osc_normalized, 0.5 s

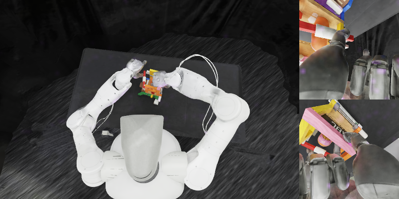R 474 -78 221, 32 -9 -94, -27 -96 0, 17, tips -42 -83 196, -41 -107 197, -24 -78 98, -3 -82 92, 18 -87 80. L 586 37 196, 34 -20 -92, 90 -20 38, 56, tips -51 61 200, -50 128 200, -25 75 101, -5 78 96, 15 80 86. Camera 42 -27 1288, 30 1 -96, 2 -100 -1

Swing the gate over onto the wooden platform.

[0.000, 0.000, 0.000, 0.000, 0.000, 0.000, 1.00, 0.000, 0.000, 0.000, 0.000, 0.000, 0.000, 0.000, 0.000, 0.000, 0.000, 0.000, 0.000, 0.000, 0.000, 0.000, 0.009, -0.068, 0.015, 0.000, 0.000, 0.000, -0.24, 0.000, 0.000, 0.000, 0.000, 0.000, 0.000, 0.000, 0.000, 0.000, 0.000, 0.000, 0.000, 0.000, 0.000, 0.000]
